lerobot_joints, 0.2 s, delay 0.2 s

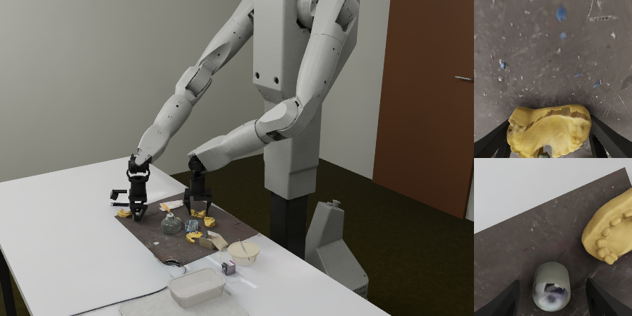R joints -42 -13 71 29 -110 -33 -39, 633 -161 19, 8 -4 -100, -37 -93 0, 57. L joints 35 13 -87 -63 -32 26 56, 420 -55 17, 1 1 -100, -85 52 0, 63. Torso joints -40. Base. Head 0 57. Camera 1299 1518 901, -53 -78 -34, -83 56 0
{"right_j1.pos": -42.1, "right_j2.pos": -12.6, "right_j3.pos": 70.9, "right_j4.pos": 29.4, "right_j5.pos": -110.2, "right_j6.pos": -33.3, "right_j7.pos": -39.0, "right_grip.pos": 64, "left_j1.pos": 35.2, "left_j2.pos": 13.5, "left_j3.pos": -87.5, "left_j4.pos": -62.8, "left_j5.pos": -31.7, "left_j6.pos": 26.3, "left_j7.pos": 55.5, "left_grip.pos": 70, "t1.pos": -40.0, "forward.pos": 0.0, "left.pos": 0.0, "turn_left.pos": 0.0, "pan.pos": 0.0, "tilt.pos": 57.3}

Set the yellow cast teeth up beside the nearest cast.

{"right_j1.pos": -42.2, "right_j2.pos": -12.5, "right_j3.pos": 70.9, "right_j4.pos": 29.4, "right_j5.pos": -110.2, "right_j6.pos": -33.4, "right_j7.pos": -39.0, "right_grip.pos": 65, "left_j1.pos": 35.2, "left_j2.pos": 13.1, "left_j3.pos": -87.2, "left_j4.pos": -62.0, "left_j5.pos": -31.6, "left_j6.pos": 25.8, "left_j7.pos": 55.4, "left_grip.pos": 56, "t1.pos": -40.0, "forward.pos": 0.0, "left.pos": 0.0, "turn_left.pos": 0.0, "pan.pos": 0.0, "tilt.pos": 57.4}
